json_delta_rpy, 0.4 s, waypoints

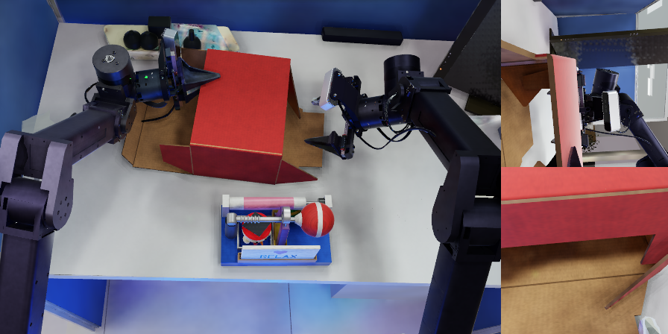R 483 -171 72, 17 80 -58, 98 -22 -2, 87. L 546 29 123, 19 -98 2, -4 1 100, 3. Camera 6 4 868, 43 -5 -90, -1 -100 5

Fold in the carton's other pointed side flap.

{"right": {"position": {"x": -60.9, "y": 3.8, "z": 5.7}, "rotation": {"roll": 0.0, "pitch": -0.6, "yaw": 8.3}, "grip": 1.00}, "left": {"position": {"x": 0.9, "y": -0.2, "z": -10.8}, "rotation": {"roll": 0.5, "pitch": 1.9, "yaw": 0.6}, "grip": 0.00}}
